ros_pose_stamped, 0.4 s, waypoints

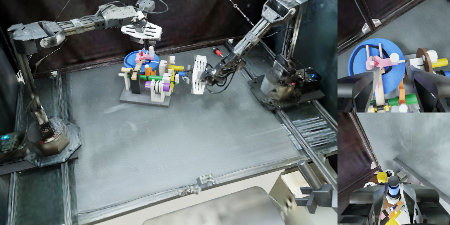R 145 -98 91, 79 26 -56, -61 29 -74, 17. L 238 34 214, 47 -33 -82, -58 -82 0, 40. Camera -712 228 864, 64 -19 -74, -29 -96 0
right_pose: {position: {x: 0.1448, y: -0.0981, z: 0.0911}, orientation: {x: -0.570, y: 0.673, z: -0.178, w: 0.436}}
right_gripper: {position: 0.0173}
left_pose: {position: {x: 0.2380, y: 0.0338, z: 0.2145}, orientation: {x: 0.910, y: -0.289, z: 0.285, w: 0.090}}
left_gripper: {position: 0.0401}

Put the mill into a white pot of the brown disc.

right_pose: {position: {x: 0.1479, y: -0.0926, z: 0.0911}, orientation: {x: -0.569, y: 0.674, z: -0.179, w: 0.436}}
right_gripper: {position: 0.0110}
left_pose: {position: {x: 0.2382, y: 0.0336, z: 0.2145}, orientation: {x: 0.909, y: -0.289, z: 0.285, w: 0.091}}
left_gripper: {position: 0.0404}
